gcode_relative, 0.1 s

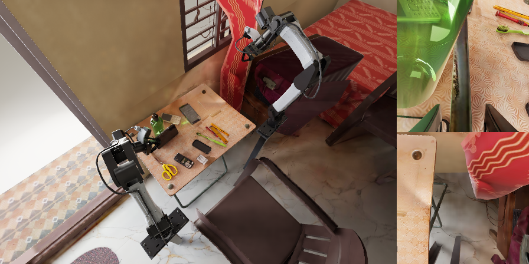R 280 -442 308, 45 1 -89, 0 -100 -1, 97. L 354 161 52, -13 -89 -43, -94 -4 35, 34. Camera -152 353 946, 38 -37 -85, -70 -71 0

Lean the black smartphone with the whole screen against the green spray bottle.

T1 G91 G1 X0.0 Y0.0 Z0.0 A0.0 B0.0 C0.0 S98.2
T2 G91 G1 X1.9 Y7.6 Z7.0 A0.0 B0.0 C0.0 S34.0
